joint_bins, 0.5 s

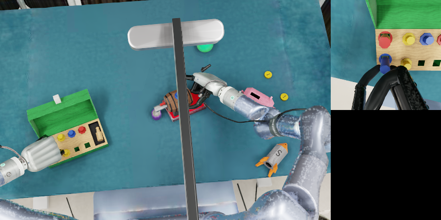R joints 51 -87 13 -66 -91 31 49, 448 -82 81, -27 84 -47, 95 30 0, 73, tips -14 83 132, -24 142 147, -25 78 85, -39 80 71, -56 81 63. L joints -28 -72 13 -53 126 80 17, 304 366 62, 0 0 -100, 29 -96 0, 17, tips 29 95 117, 53 114 138, 40 78 77, 54 79 64, 69 81 54. Camera -60 29 1331, 35 -3 -94, -9 -100 0

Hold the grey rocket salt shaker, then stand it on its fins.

127 154 132 99 139 121 106 201 128 128 128 128 128 128 128 128 128 128 128 128 128 128 128 128 128 128 128 128 128 128 0 128 128 128 128 128 128 128 128 128 128 128 128 128 128 128
